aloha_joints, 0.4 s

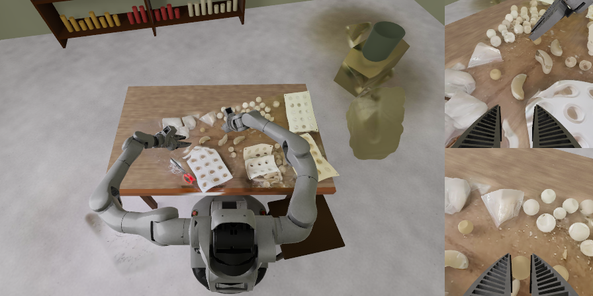R joints 11 -22 -89 -69 109 -45 -32, 714 10 90, 51 23 -83, 41 -91 1, 27. L joints 36 76 39 -100 -50 35 -41, 596 247 115, 44 -56 -71, -79 -61 0, 48. Camera -158 20 1288, 51 1 -86, -1 -100 -2
[0.629, 1.321, 0.674, -1.743, -0.870, 0.609, -0.721, 0.40, 0.187, -0.381, -1.555, -1.207, 1.899, -0.783, -0.564, 0.23]

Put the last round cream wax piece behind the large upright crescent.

[0.629, 1.321, 0.674, -1.743, -0.870, 0.609, -0.721, 0.42, 0.096, -0.244, -1.591, -1.005, 1.736, -0.689, -0.401, 0.15]
